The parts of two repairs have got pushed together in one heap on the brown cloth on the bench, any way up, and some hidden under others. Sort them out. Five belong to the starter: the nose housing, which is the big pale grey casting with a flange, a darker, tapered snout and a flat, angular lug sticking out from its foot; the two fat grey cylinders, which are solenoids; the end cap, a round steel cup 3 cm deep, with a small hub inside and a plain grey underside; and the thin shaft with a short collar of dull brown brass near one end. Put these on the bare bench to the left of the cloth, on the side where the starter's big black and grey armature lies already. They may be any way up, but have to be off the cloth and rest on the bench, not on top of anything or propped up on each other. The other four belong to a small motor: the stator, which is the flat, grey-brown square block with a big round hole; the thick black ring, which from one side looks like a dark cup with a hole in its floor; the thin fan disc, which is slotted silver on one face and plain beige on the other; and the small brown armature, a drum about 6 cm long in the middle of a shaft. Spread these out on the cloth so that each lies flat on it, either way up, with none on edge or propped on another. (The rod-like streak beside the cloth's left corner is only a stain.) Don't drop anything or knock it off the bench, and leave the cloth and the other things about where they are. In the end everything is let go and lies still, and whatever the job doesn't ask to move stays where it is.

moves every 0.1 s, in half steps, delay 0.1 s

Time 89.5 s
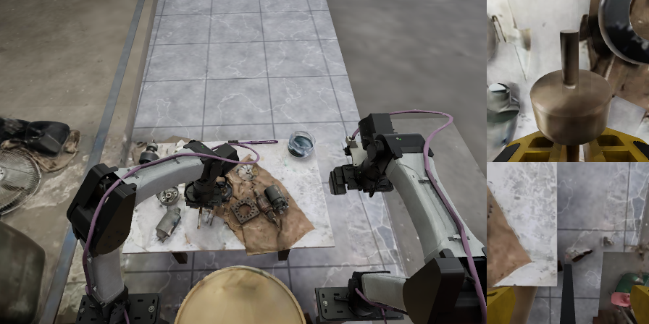C556 R570669343499597523600499507080 L464699346482598502598518502010

L466526523506486500492
L479530516506492500492
L488534508506496502492
L487538506
L487538506
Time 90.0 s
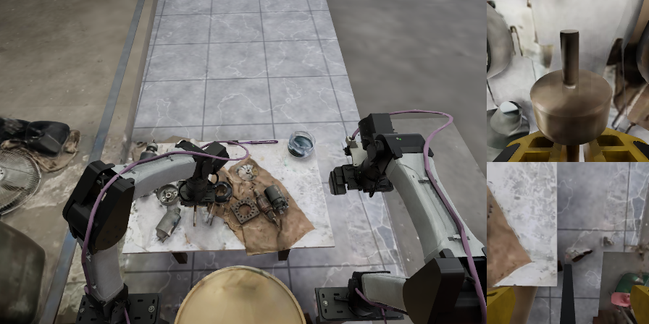C556 R570669343499597523600499507080 L461702348483598503598517508010

L487538506
L486540503
L486542503500496504492
L485546501498496506492
L485544501498496506492
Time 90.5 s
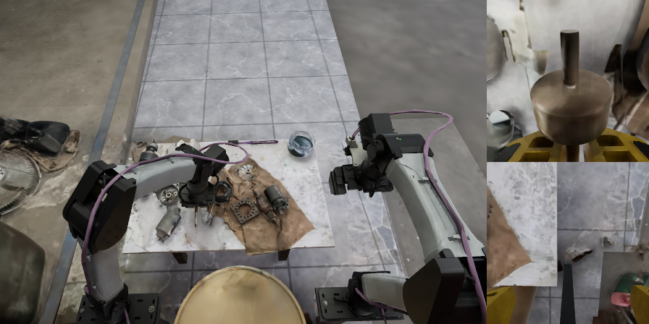C556 R570669343499597523600499507080 L461705349484599505598515509010

L483538500497496507492
L483532500498496506492
L483528500498498506492
L482528497497498507492
L482528497497498507492
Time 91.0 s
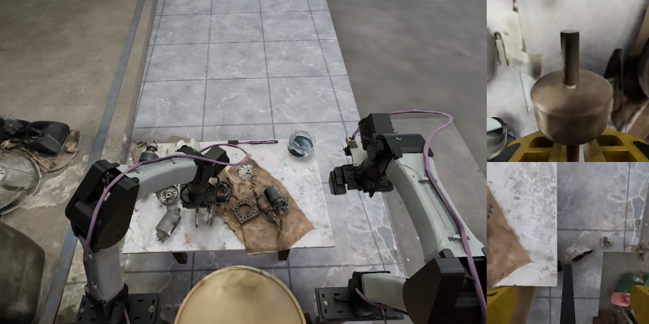C556 R570669343499597523600499507080 L462707349484599505598515509010

L482524497497498507492
L489514500
L495504502
hold
hold
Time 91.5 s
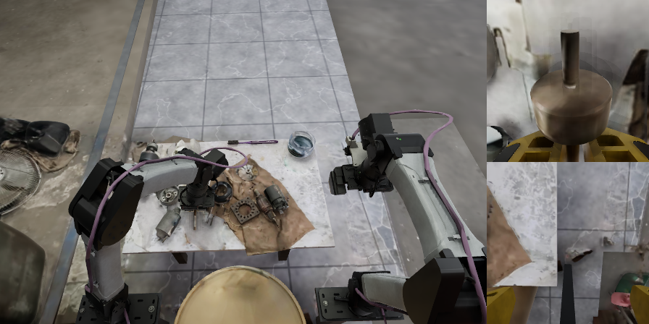C556 R570669343499597523600499507080 L459709349481598503598518510010

L499500502500500500514
L499500502500500500513
L499500502500500500511
hold
L501500496
L501500496
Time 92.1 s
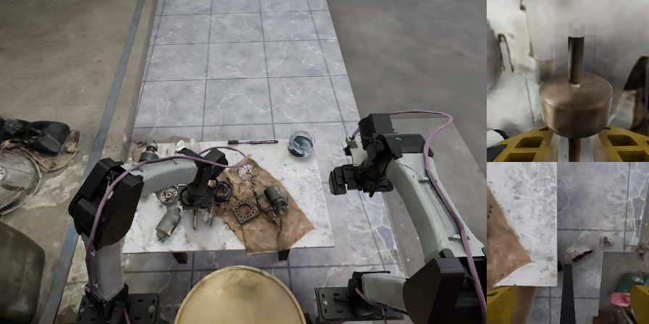C556 R570669343499597523600499507080 L459709349481598505598519510021

R474510507497496497460 L507474494
R447518516494492493460 L511450493
R442520519494492493464 L513442494
R440518524497494492485 L505422493504500491500
R440512529500496489492 L489408485508502486500
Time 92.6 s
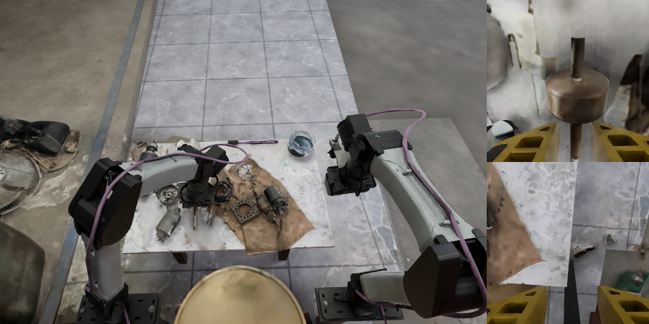C556 R561674344500599516599498514027 L459705350480598504597520511021

R432512534500494489500 L480394480511502483500
R425514536498492489500 L468394477512504479500
R430514533496492488500 L457408473510504478500
R432512534496492488500 L451418471508506479500
R452506525500494489500 L467440475505508482500
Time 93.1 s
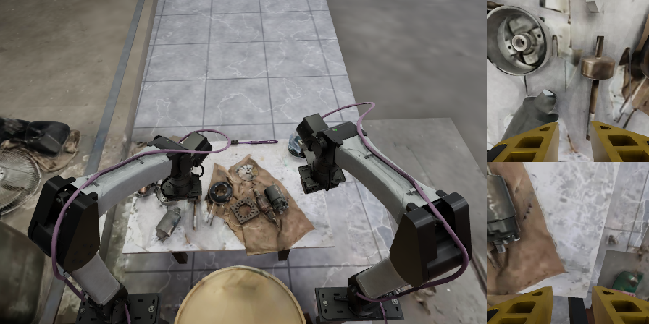C556 R545679349505599511597492523027 L452687348491599514599507514021

R451508522497494490500 L472440479505510482500
R445510522494492487500 L469440475505512481500
R431514525492488486500 L461432472508510479500
R425520523489486485500 L465432474510510480500
R429520518487486484500 L473438475507512481500
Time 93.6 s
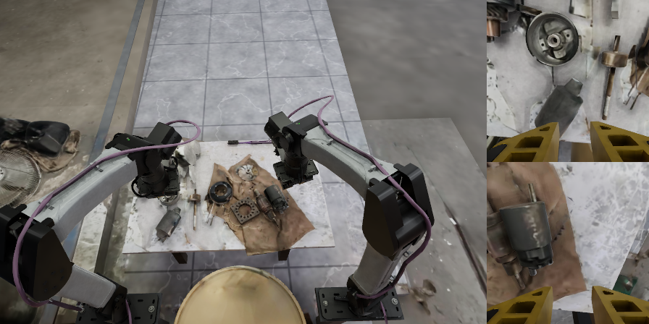C556 R530683355509599508594489532027 L443675346500598520599497514021

R433518518487486484500 L481450478504512484500
R434518516486486486500 L492466482502512488500
R438520511486486486500 L502472488504510491500
R445518509486488486500 L511476493505510491500
R461512500488490487500 L511478498505508491500
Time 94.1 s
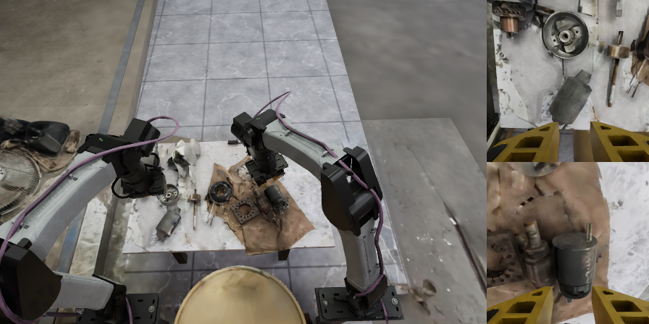C556 R514689361514599503590486542027 L439672343504598519599494512021

R472510496488492487500 L511478498507506492500
R481506495490494488500 L511478500507506492500
R482506497491496490500 L508480501507504494500
R485508494491496490500 L506486502504504495500
R490506492491496490500 L506492502
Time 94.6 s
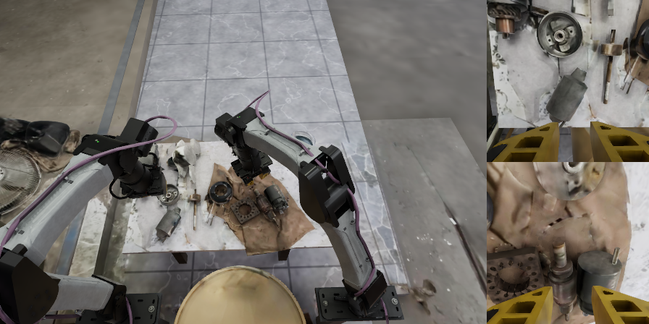C556 R507691363516599500588485545027 L440669343507597521599491510021

R491504490491496490500 L502496501
R493504491493496491500
R493504491492496493500
R493506491492496493500
R495504490492498493500
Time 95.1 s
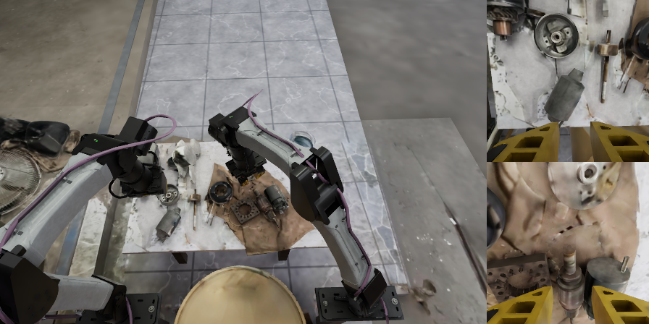C556 R504692364518598499587485547027 L441669343508597521599490509021

R501504487492498493500
R505502487492498493500
R505500487494498493500
R504500489494498493500
R504502489494498493500
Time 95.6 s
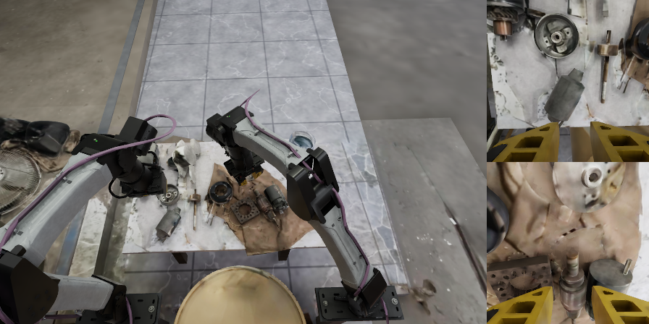C556 R503692364519598498586484548027 L441669343508597521599490509021

R504502489495498496500
R505502491
R504500495
R503500497
R503500497
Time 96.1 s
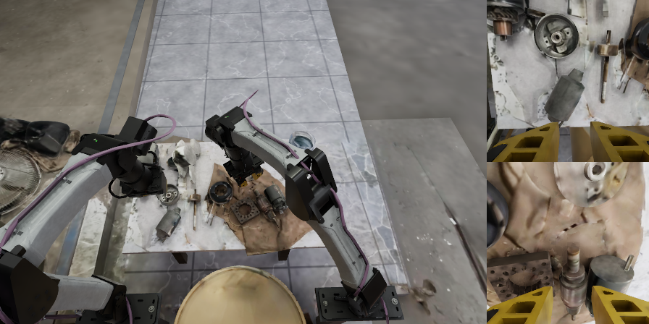C556 R503692363520598497586484548027 L441669343508597521599490509021

hold
hold
hold
hold
hold
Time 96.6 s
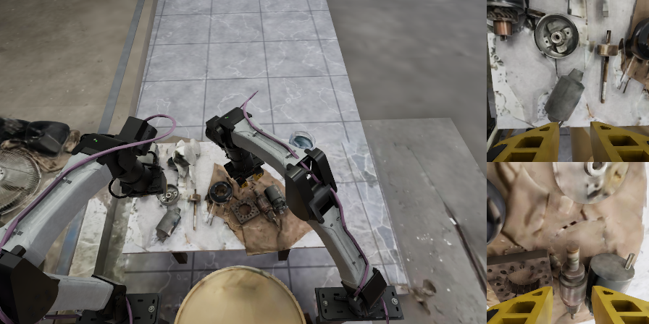C556 R504693362521598496586483549027 L441669343508597521599490509021

hold
R506524500498500499500
R513544499499500497500
R515554499497500497500
R508542507
R501526515506500507500
R501524515506500507500
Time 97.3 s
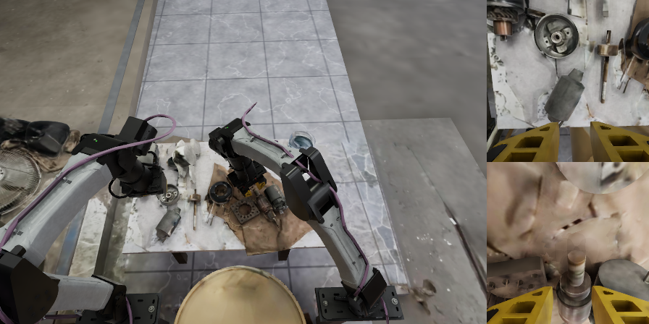C556 R507703359526596491585482550027 L441669343508597521599490509021

R501516515508500507500
R500510517508500507500
R500504517508500507500
R497506514506500507500
R499510513506500507500
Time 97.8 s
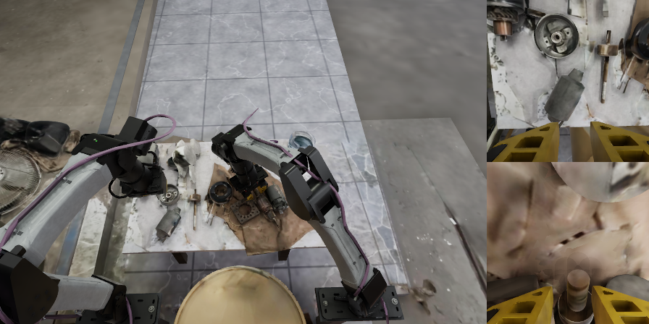C556 R508707359525596492585482550027 L441669343508597521599490509021

R499514513505500504500
R500514511505500504500
R498512510
R498510510
R497510507
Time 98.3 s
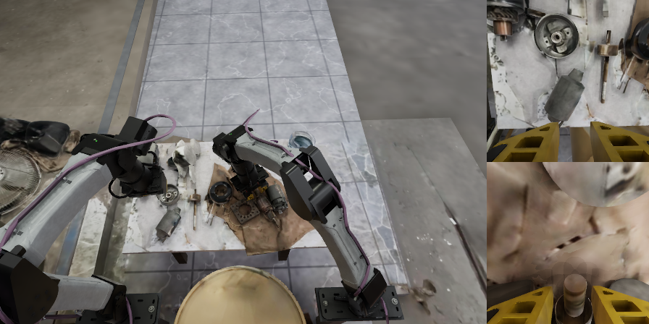C556 R508707360525597493585482549026 L441669343508597521599490509021

R497510507
R497510507
R497510507
R497510507
R495508507
R496508505
R496508505501500503474
R497506503501500503474
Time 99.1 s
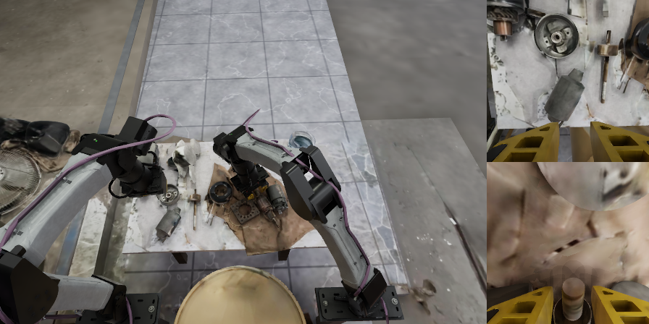C556 R508708360524597494585482549011 L441669343508597521599490509021

R499502504499500502490
R497502503499500502490
R499502504499500502490
R497488503
R497474503
R493452502
R492432499
R498420493
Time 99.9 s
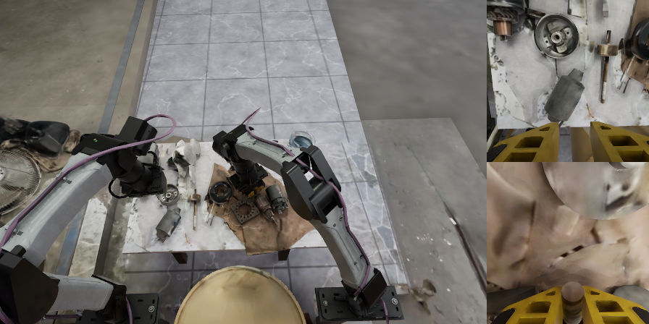C556 R506705362520598496586484549011 L441669343508597521599490509021

R506420483496500494490
R513440477493502491490
R516456476493502491490
R517470479493502491490
R514476480495502492490
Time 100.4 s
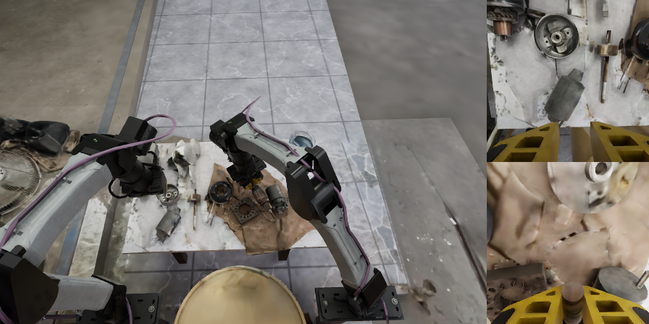C556 R505698363520598496586484549011 L441669343508597521599490509021

R513476483496502494490
R510476485496502494490
R509478488498502495490
R506482489
R505490491
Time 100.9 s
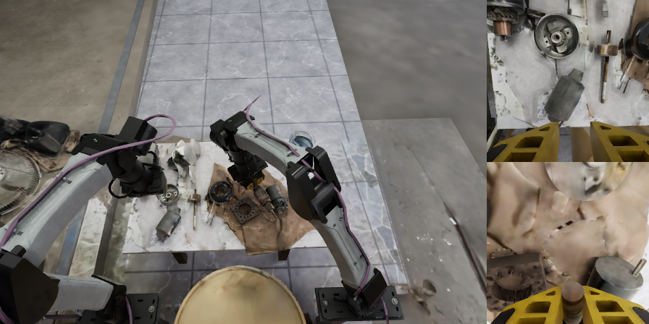C556 R506696361522597494586484549011 L441669343508597521599490509021

R504494495
R503494499
R501496503
R501496503
R501496503
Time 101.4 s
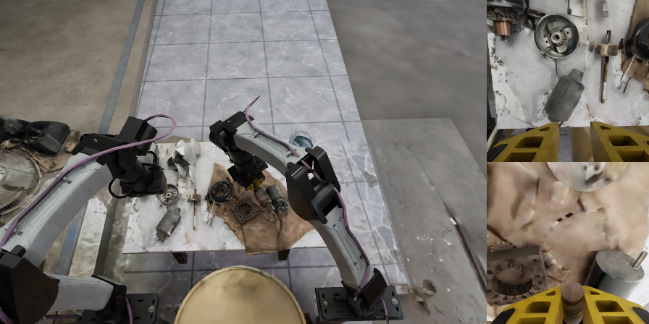C556 R507696360524597493586483548011 L441669343508597521599490509021

R501496503
R501496503
R501496503
R499496502
hold
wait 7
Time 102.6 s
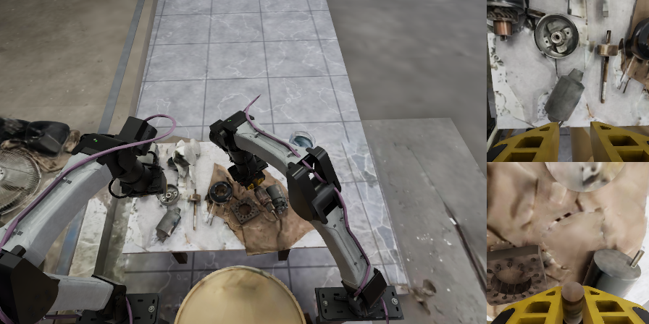C556 R507695361523597494586483548011 L441669343508597521599490509021

hold
R500502478499482502490
R500502455499466504490
R499500440500452506490
R489494444501444509490
R485496456504440512490
R487504465505440510490
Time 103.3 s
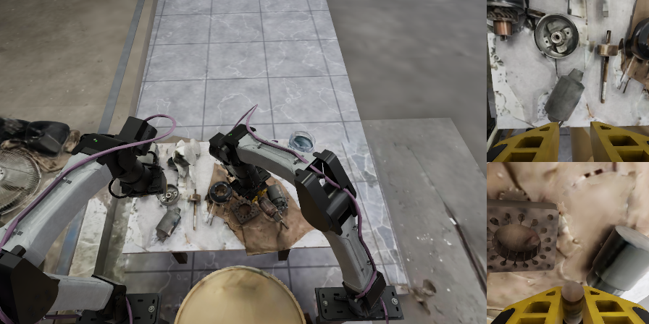C556 R508694348522597498572485568011 L441669343508597521599490509021

R490508464504438506490
R489508466502438505490
R487508465503438503490
R490510464503438503490
R491514462504438501490
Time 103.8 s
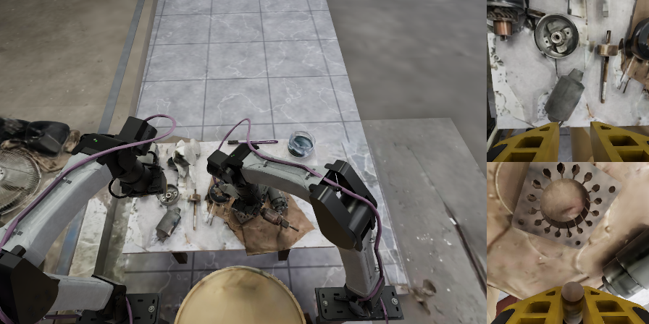C556 R508694338519598506543486589011 L441669343508597521599490509021

R490516460504438501490
R488526463506440500490
R489534468506444500490
R490532481506456500490
R487532499504470501490
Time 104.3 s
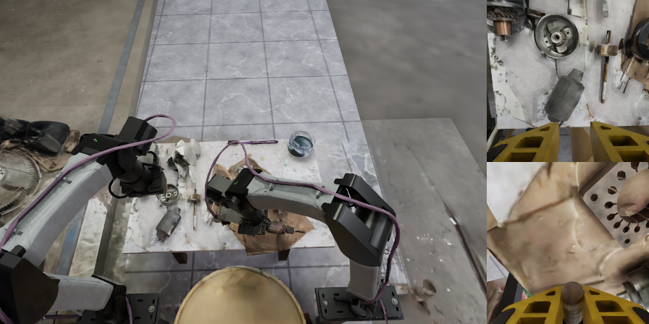C556 R509698328516598512510486598011 L441669343508597521599490509021

R485532511506482502490
R486532514506488502490
R492532510504492501490
R493532508503492499490
R493532506501492498490
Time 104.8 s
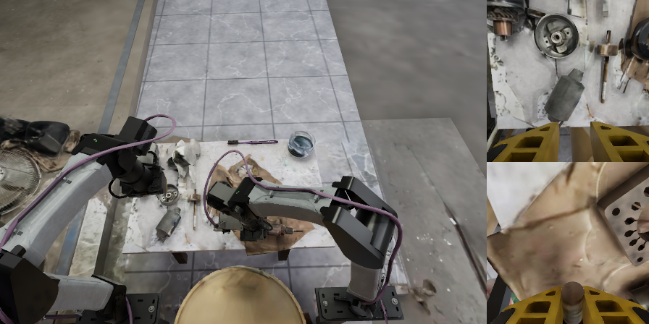C556 R508702328514598515505484599011 L441669343508597521599490509021

R493534506501492498490
R494538504501494498490
R496534505500494496490
R496528505500496496490
R496526505500496496490
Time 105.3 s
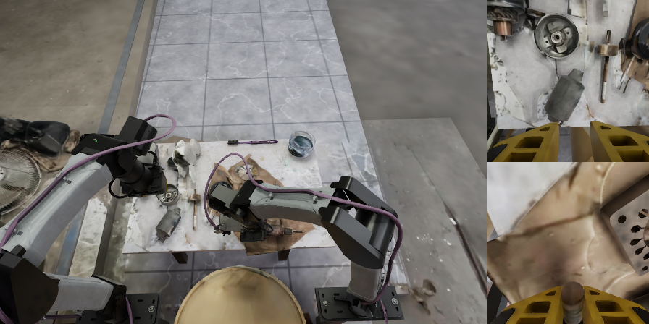C556 R507704328512598516504483599011 L441669343508597521599490509021

R496526505500496496490
R499526504498496495490
R499526504498496493490
R499522502498496495490
R499514502
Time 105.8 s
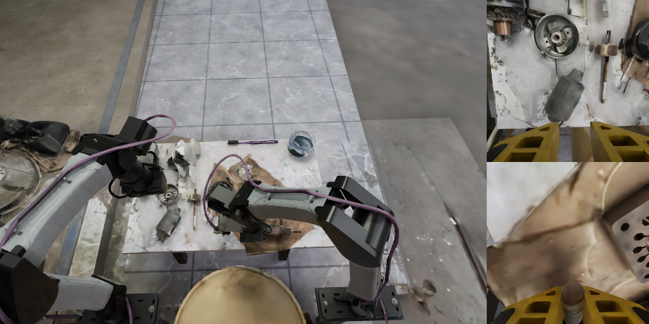C556 R507706328514598516502484599011 L441669343508597521599490509021

R497502501
hold
hold
hold
R502500501500500500515
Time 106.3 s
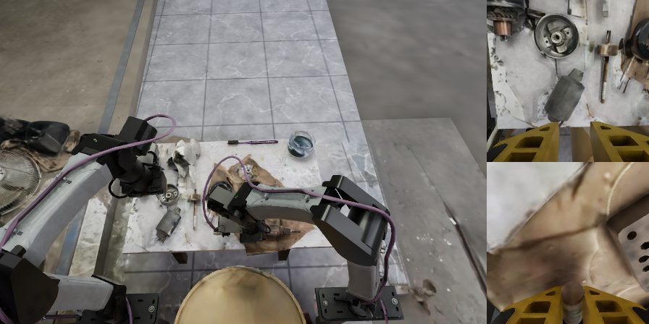C556 R507707329513598516501484599011 L441669343508597521599490509021

R500500500500500500515
R500500500500500500513
hold
hold
hold
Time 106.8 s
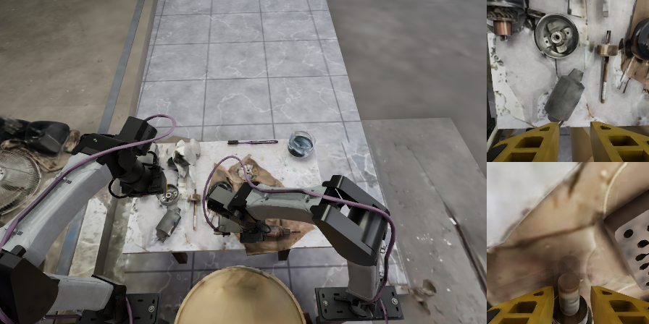C556 R507707329514598517501483598025 L441669343508597521599490509021

R497470492
R494442487499502502500
R492442488
R514434497502508507500 L525506503500498500540
R544436502502514507500 L547514507500498500540
R566436506502520505500 L564518511500496500529
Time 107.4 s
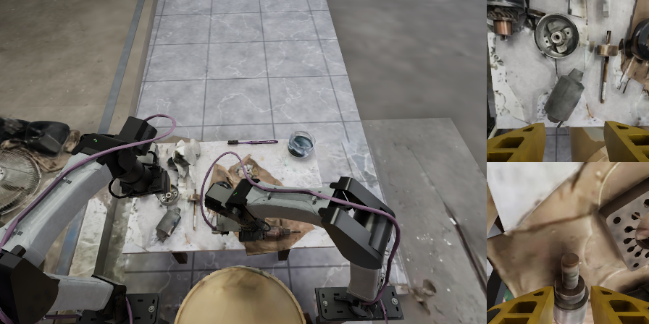C556 R508698328513598517500482598025 L442669342508597521599490510061

R583446508502522505500 L579526517501496498509
R591458509502522505500 L581526522501492498505
R593468509502522505500 L583526525501490496500
R568476507500516504500 L564518524503490497500
R563476509502514505500 L564520522503488497500
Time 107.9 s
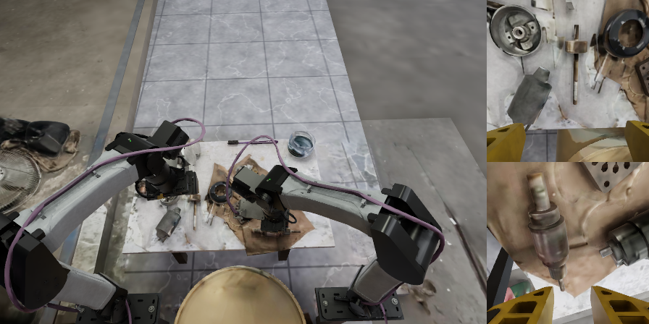C556 R524689331512598518516480597025 L457673344510598519599488510069

R567476510502516505500 L569522522503488499500
R581474511503518508500 L584526521503490499500
R565476510503514508500 L568524519503492499500
R563478509503512508500 L566524518503490499500
R565480510502514507500 L568524519503490499500
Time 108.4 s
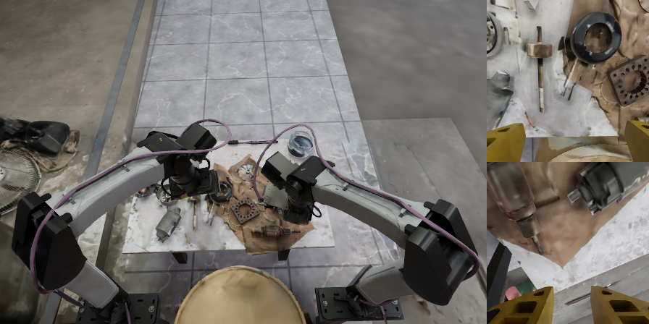C556 R537684334511597520527478594025 L470677346510598519598487514069

R577478510501516509500 L582526520503490499500
R562480506502514507500 L568526513501494498500
R558480505502510507500 L565528514501492498500
R560480506501510509500 L567528515500490500500
R574478509500514511500 L584530517501490498500
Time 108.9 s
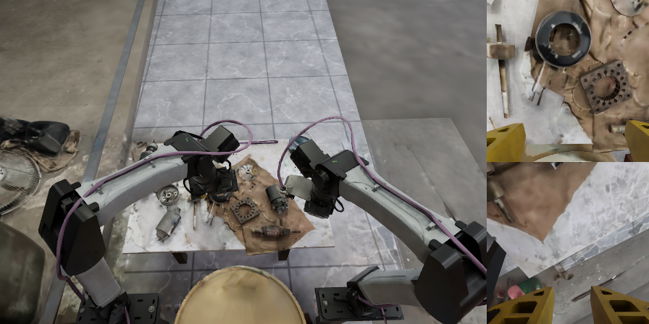C556 R552680337510597520539477589025 L482679348512597520597485518069

R557482507503512510500 L570530512500494500500
R553480507503508510500 L566532508500494500500
R554478510503508510500 L567532510500492500500
R569472515504512512500 L580534513500492500500
R552470515507508511500 L566534506499494502500
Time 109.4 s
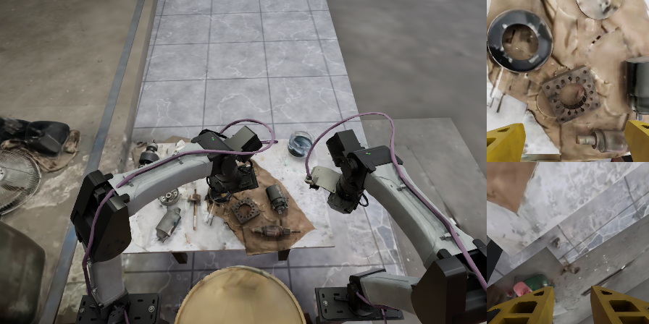C556 R568677339511598518552479583025 L497683351514597520596482521069

R546466520508504512500 L567536504499494504500
R548466520509504510500 L564536505497492503500
R552466522509506510500 L570538507499492504500
R542470518507504509500 L554540499496494505500
R528478517505500508500 L541540494495496509500
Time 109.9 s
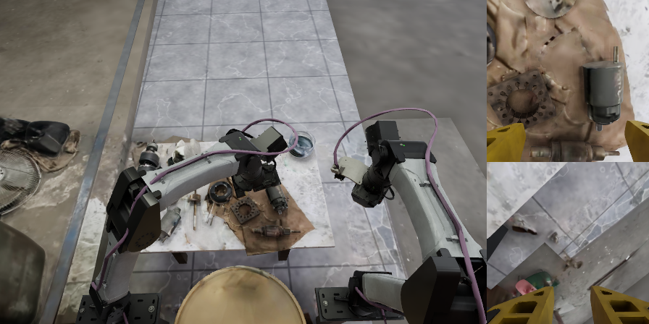C556 R580672341509598520559478578025 L511686354516596521595479523069

R518486515503498508500 L532536495495496509500
R516488515503498508500 L529534496497496507500
R511488515505500508500 L524536492496498509500
R510486514506500507500 L519536490496498509500
R508488514506500507500 L518534492496498509500
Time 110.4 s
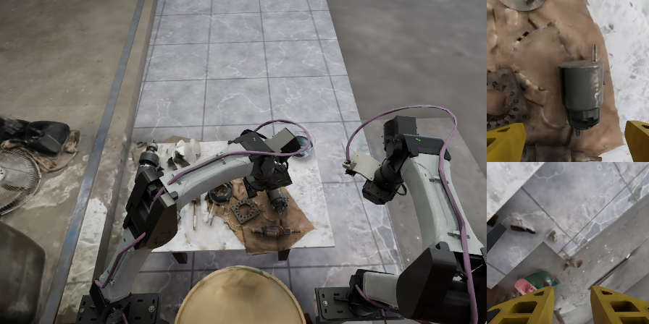C556 R585671342508598520561480577025 L518687355517596520594478525069

R508488514504500506500 L514536492496498509500
R508490514504500506500 L514534492496500509500
R507488515504500506500 L514536492496500509500
R503490514507500505500 L510534491496500509500
R501490513507500505500 L504534489496500509500
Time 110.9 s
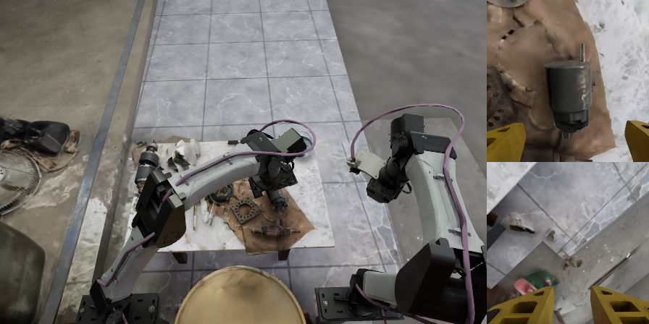C556 R587670342507598520561480577025 L521688355517596520594478526069

R498492512507500505500 L501532487498500510500
R498492512507500505500 L500532489498500510500
R498492512507500505500 L500532489498500510500
R498492512507500505500 L500532489496500509500
R498492512505500504500 L499528491497502507500
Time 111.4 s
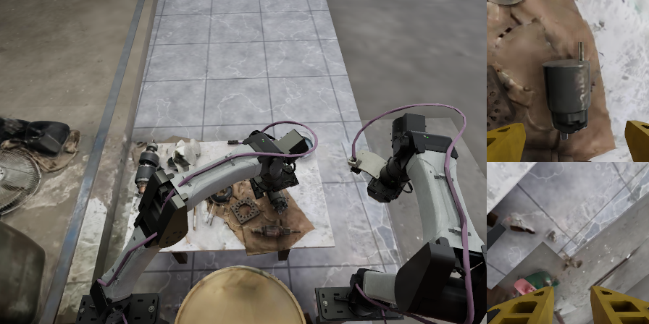C556 R587670342506598520561481577025 L521690355515597520594480527069

R498494510 L498516495
R499496508 L498504499
R500500504
hold
hold
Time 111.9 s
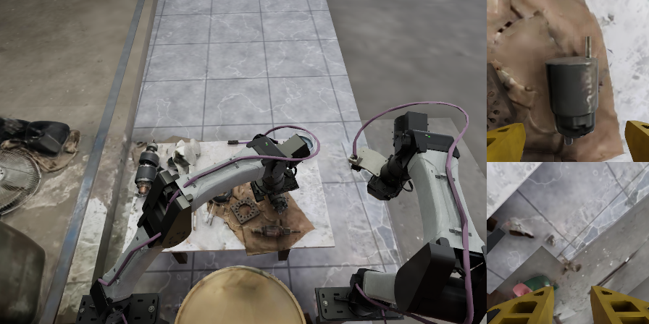C556 R586669344505597522561480576025 L521692354513597519595482526069

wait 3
L503526503499498502500
L506546507499496502500
L509560510
L509564510500494500500
L510556512
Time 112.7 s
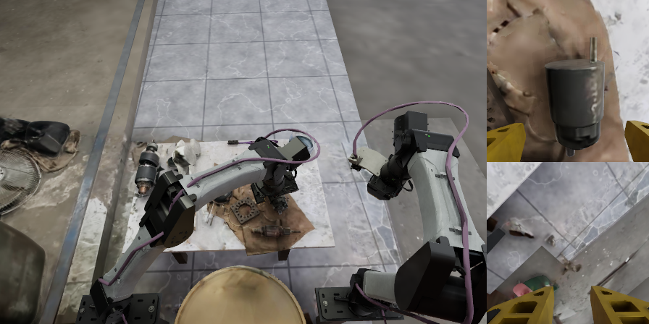C556 R586669344505597522561480576025 L522699354511598518595484527069

L512540513501496496500
L513530516504496495500
L512528513
L508528512
L507530511
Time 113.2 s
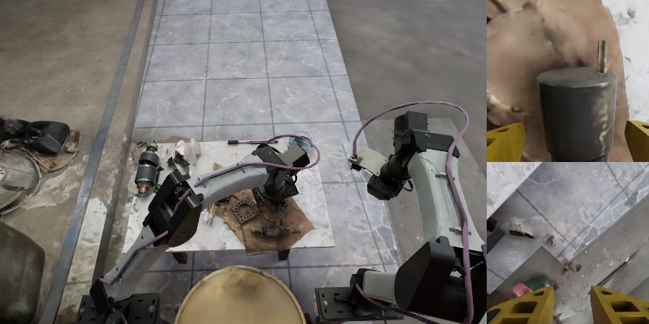C556 R586669344505597522561480576025 L523703355512597519594483528069

L505532510
L503528508
L502522507
L502516505
L502512505
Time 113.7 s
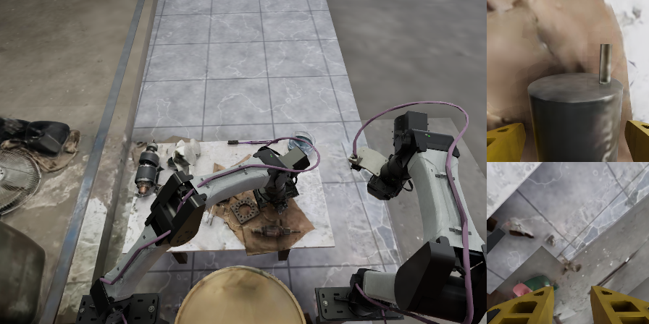C556 R586669344505597522561480576025 L524706356512597519594482528069

L502512505
L500512504
L501512503
L501508503
hold
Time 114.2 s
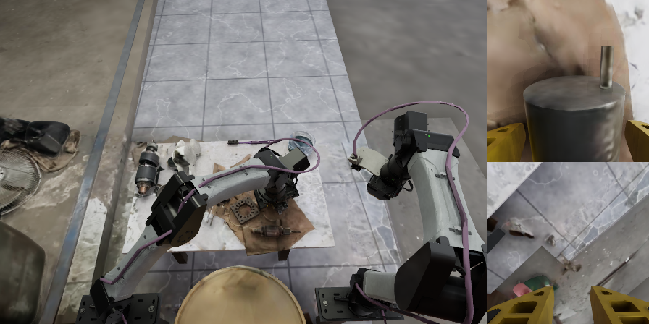C556 R586669344505597522561480576025 L524708356512597520594482528069

hold
hold
hold
hold
L500498500500500500460
L500498500500500500460
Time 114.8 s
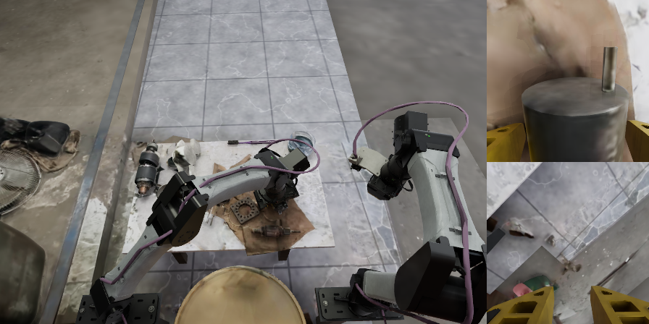C556 R586669344505597522561480576025 L524708356512597519594482529051

L500498500500500500460
L500498500500500500460
L500498500500500500460
L500498500500500500460
L500482500
